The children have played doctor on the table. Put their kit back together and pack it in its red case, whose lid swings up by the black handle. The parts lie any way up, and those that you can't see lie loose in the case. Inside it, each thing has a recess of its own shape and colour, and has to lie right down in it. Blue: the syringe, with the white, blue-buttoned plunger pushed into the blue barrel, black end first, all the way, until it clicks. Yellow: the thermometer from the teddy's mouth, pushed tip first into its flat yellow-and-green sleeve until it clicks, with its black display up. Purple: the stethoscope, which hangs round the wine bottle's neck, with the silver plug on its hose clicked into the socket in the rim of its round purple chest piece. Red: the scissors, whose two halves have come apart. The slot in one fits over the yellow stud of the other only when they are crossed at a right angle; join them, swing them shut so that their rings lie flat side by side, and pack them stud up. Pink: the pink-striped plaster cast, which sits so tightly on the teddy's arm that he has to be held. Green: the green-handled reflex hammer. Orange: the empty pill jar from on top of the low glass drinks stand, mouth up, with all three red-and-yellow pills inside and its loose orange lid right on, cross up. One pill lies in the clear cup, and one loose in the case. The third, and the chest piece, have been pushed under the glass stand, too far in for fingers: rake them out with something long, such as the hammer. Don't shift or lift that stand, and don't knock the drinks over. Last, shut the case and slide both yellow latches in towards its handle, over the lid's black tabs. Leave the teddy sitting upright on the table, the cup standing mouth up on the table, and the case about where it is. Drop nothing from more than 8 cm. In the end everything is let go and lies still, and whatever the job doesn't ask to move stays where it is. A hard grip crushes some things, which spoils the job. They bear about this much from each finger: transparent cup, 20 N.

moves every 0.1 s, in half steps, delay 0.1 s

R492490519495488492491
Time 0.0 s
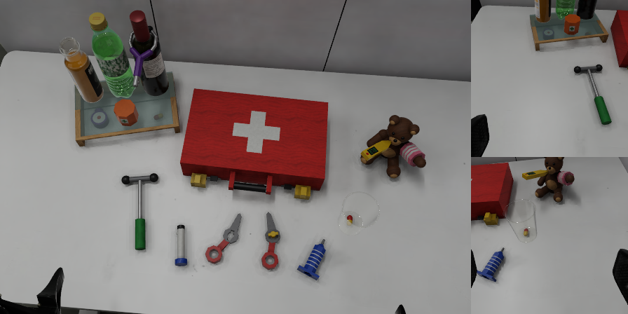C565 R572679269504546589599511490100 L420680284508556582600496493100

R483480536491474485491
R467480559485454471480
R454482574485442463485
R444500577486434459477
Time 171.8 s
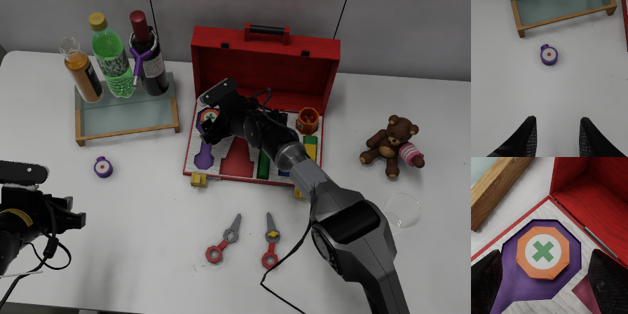C565 R486728380454571553576502565062 L426685314508582557599499488030

R490516505
R492516505
R492514503
R492514501
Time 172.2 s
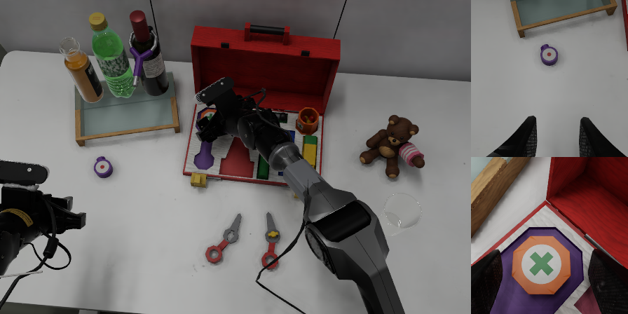C565 R484730382455571554578502563062 L426685314508582557599499487030

R492512501
R494510499
R496506496
R497504494
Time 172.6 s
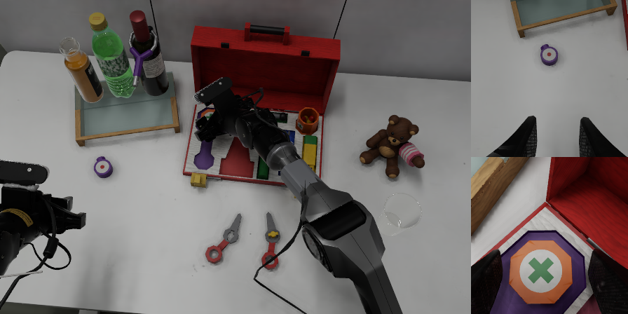C565 R484732383455571554578502563062 L426685314508582557599499487030

R497502494
R497502494
R497502494
R498502496498500500460
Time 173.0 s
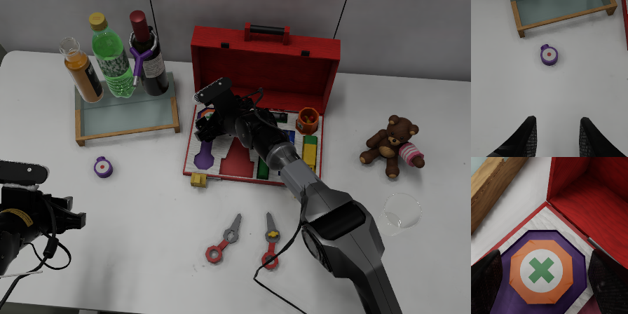C565 R484732382455572554578502563062 L426685314508582557599499487030

R500500498500500500460
R500500500500500500460
R500500500500500500460
R500500500500500500460
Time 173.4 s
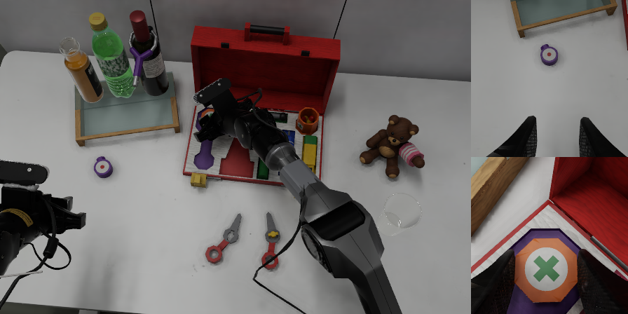C565 R483732382455572553578502563043 L426685314508582557599499487030

R500500500500500500460
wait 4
R500482500
R500466498
R521448490498506496490
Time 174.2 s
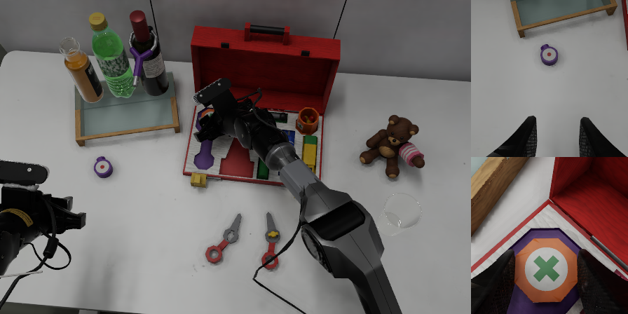C565 R483732382456573553578502563043 L426685314508582557599499487030

R541432484495512494490
R572428470495522490490
R597440457493528489490
R615456456495536484490
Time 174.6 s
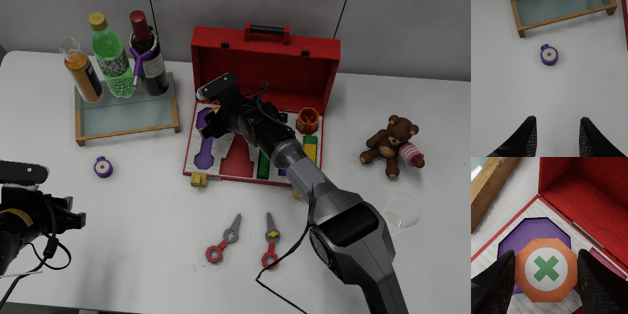C565 R490724378463576553582501557043 L426685314508582557599499487030

R621464459497540484490
R631464479503546484490
R636464494509552483490
R636464520519556484490
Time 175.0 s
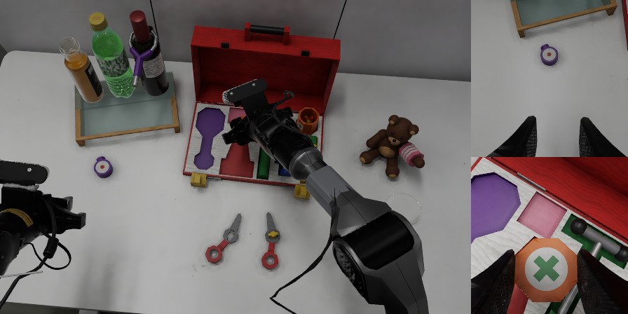C565 R508718371482580557592493538043 L426685314508582557599499487030

R636466538525560486490
R635472551537562489490
R633478555543562490490
R604506537538544493490
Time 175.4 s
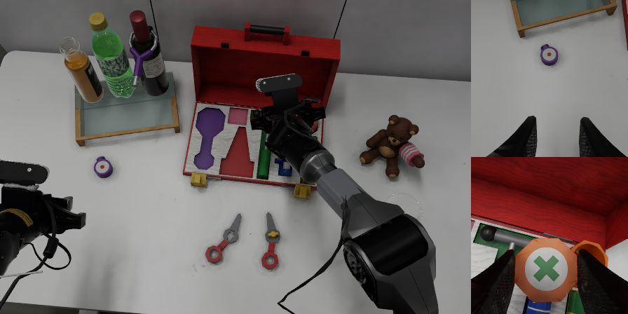C565 R527713377509570571598482505043 L426685314508582557599499487030

R576534520526528496490
R545546504512514497490
R524540500504506498490
R512524499
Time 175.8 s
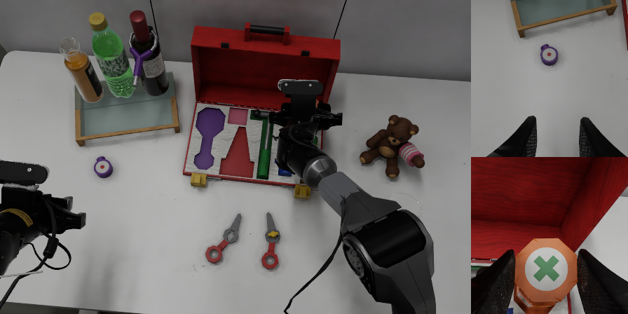C565 R538717381522559578597481487043 L426685314508582557599499487030

R510516499
R510512499
R510512499
R510510497
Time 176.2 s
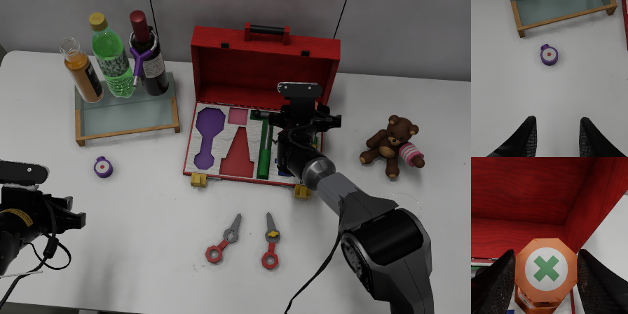C565 R538718381522559578597482487043 L426685314508582557599499487030

R510508497
R510508499
R510506499
R508506499
